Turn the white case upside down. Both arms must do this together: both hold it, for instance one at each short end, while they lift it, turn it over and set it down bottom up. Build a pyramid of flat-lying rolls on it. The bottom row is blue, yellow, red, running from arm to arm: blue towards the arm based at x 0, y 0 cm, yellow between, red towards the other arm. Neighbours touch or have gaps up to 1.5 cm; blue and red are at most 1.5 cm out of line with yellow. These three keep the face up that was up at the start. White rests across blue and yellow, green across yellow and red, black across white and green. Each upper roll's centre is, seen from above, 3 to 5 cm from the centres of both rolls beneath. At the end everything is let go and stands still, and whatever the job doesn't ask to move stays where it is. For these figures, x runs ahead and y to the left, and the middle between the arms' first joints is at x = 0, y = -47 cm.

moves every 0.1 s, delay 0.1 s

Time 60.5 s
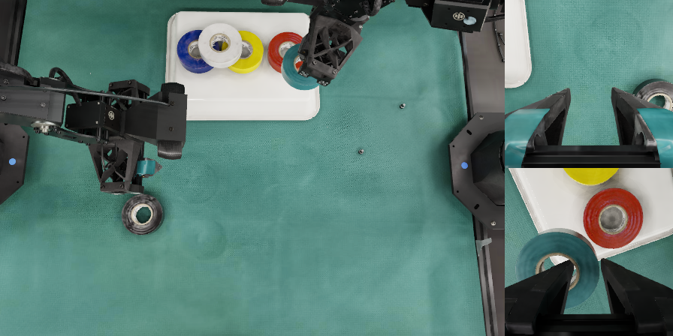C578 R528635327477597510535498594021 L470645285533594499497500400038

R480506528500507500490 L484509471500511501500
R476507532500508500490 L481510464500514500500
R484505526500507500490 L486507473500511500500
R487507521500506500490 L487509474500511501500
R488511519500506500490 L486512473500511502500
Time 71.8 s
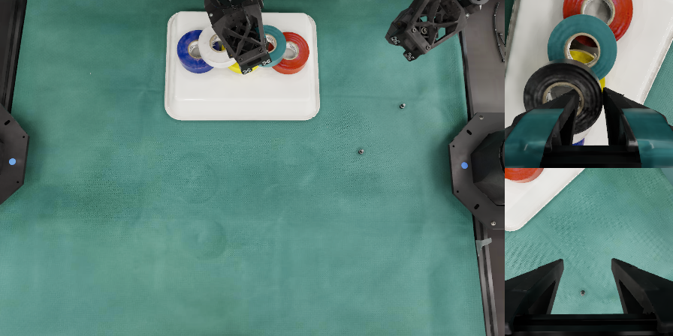C578 R563628333475594523565498576040 L506641332525596509534500406022

L500514499
L500515499
L499516498
L498515498
L498514498
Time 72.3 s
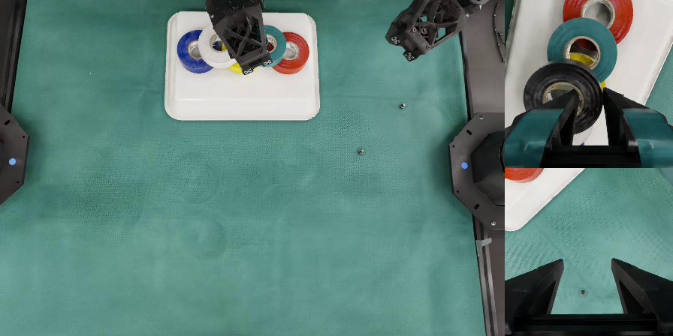C578 R563628333475594523565498576040 L506641332526596510534500406022

L499513499
L498511498
L498507499
L499504499499500501518
L499503499499500500518
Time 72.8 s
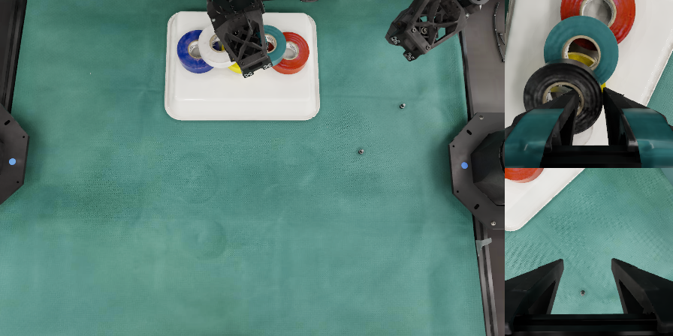C578 R563628333475594523565498576040 L506644332524597509534500406023

L499501499500500500513
hold
hold
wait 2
L500491501501500498500
L501483500501500496500
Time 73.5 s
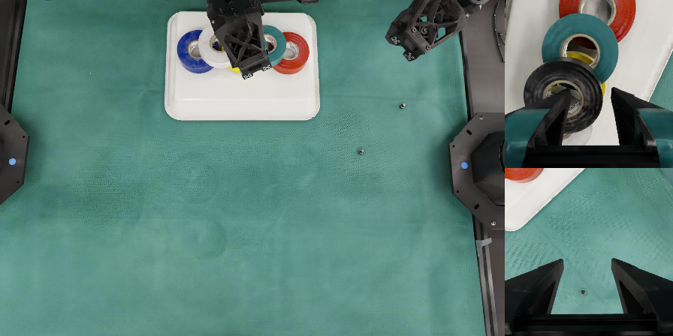C578 R563628333475594523565498576040 L506645332524597509534500406038

L502473500502500494500
L503466501502500493500
L501466500502500493500
L498468500503500493500
L484474494502500496500
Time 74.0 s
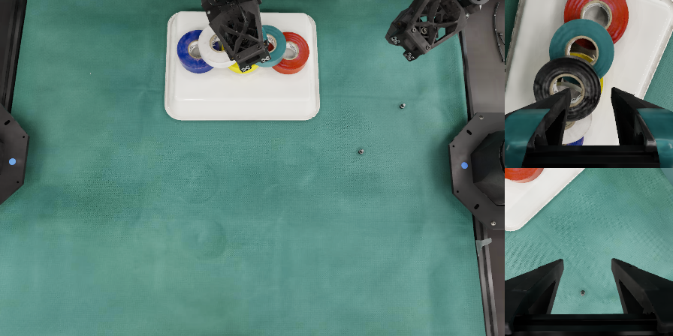C578 R563628333475594523565498576040 L506637332530595511534500406038

L472480489
L473486489500500500500
L471489487
L467492485499501501500
L463491484
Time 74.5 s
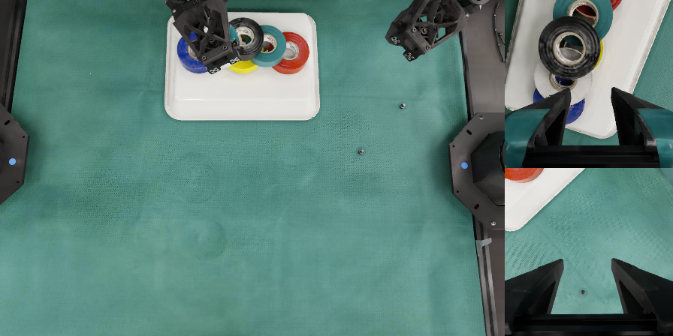C578 R563628333475594523565498576040 L494631328530595511534500406038

L475493488
L474494488
L469496486
L464495484
L475497488
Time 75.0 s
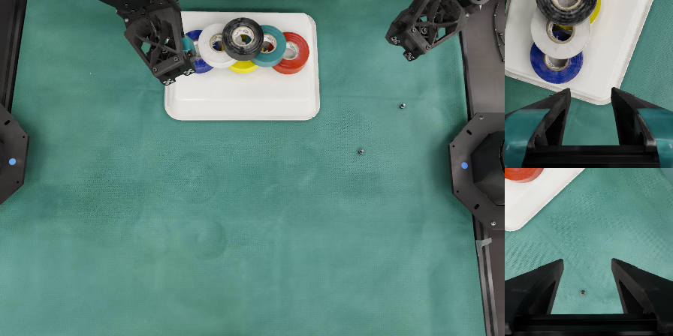C578 R563628333475594523565498576040 L480629322530595511534500406038

L475498488
L471499487
L470499485
L474500487500500499500
L479502489
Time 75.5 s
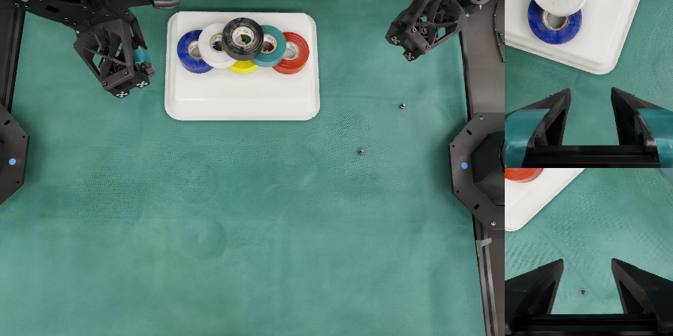C578 R563628333475594523565498576040 L467627317531595511534500406038

L484503491
L487503492
L490504493500501500500
L492504494
L493504495
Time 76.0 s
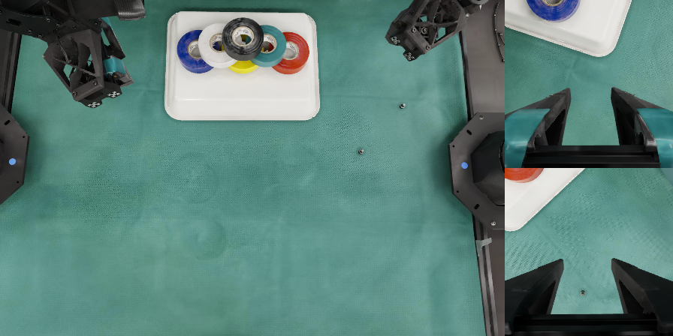C578 R563628333475594523565498576040 L460627315532594511533500406038

L494504495
L493504495
L494503495
L497503497
L499504497
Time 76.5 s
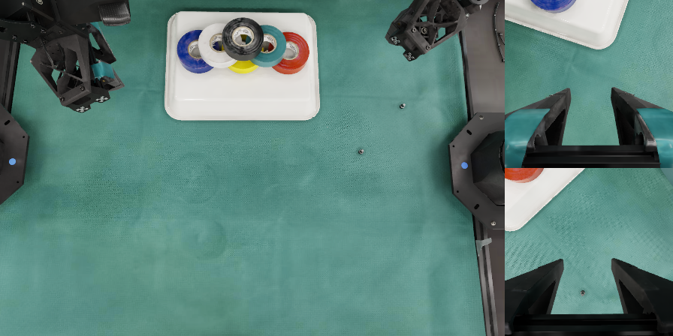C578 R563628333475594523565498576040 L457628313533594512533500406038

L500504498
L500504498
L501503498
L501503498
L501503499
L500503499
L500502499
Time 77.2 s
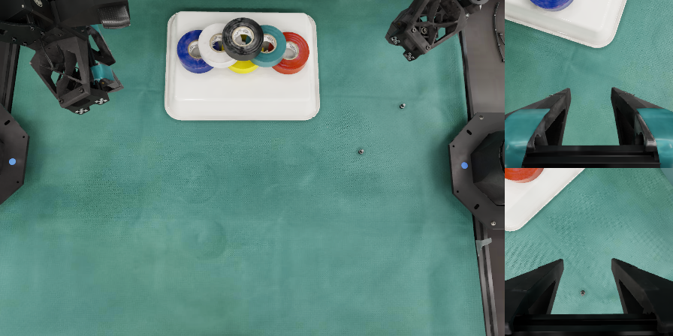C578 R563628333475594523565498576040 L457628313532594511533500405038

hold
hold
hold
hold
hold
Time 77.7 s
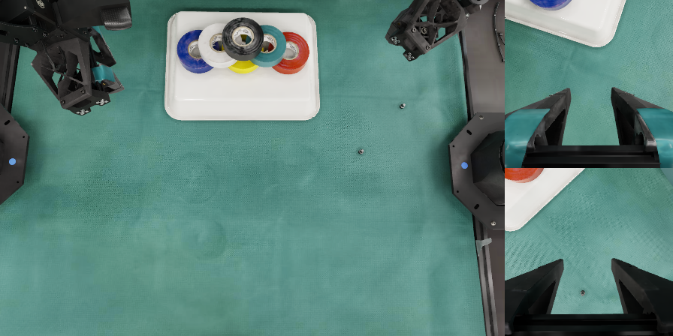C578 R563628333475594523565498576040 L457628313532594511532500405038

hold
hold
hold
hold
hold
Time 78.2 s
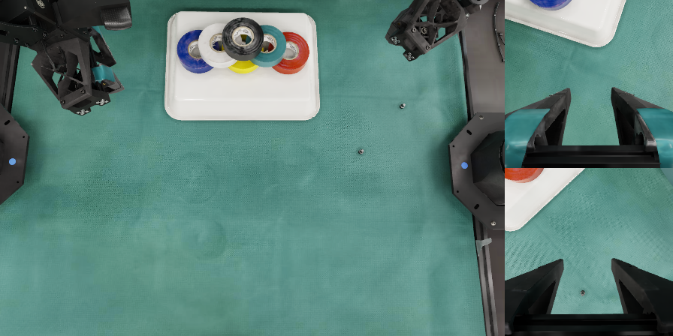C578 R563628333475594523565498576040 L457628313532594511533500405038

hold
hold
hold
hold
hold
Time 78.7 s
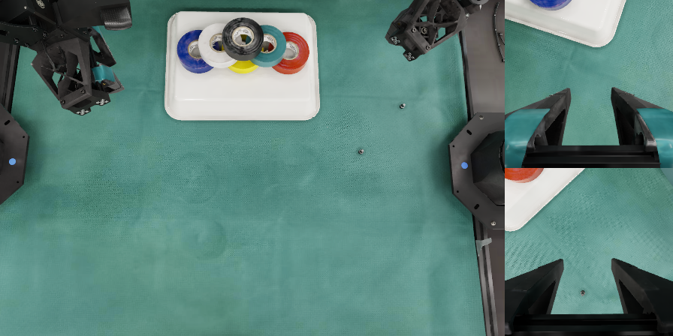C578 R563628333475594523565498576040 L457628313532594511533500405038

done
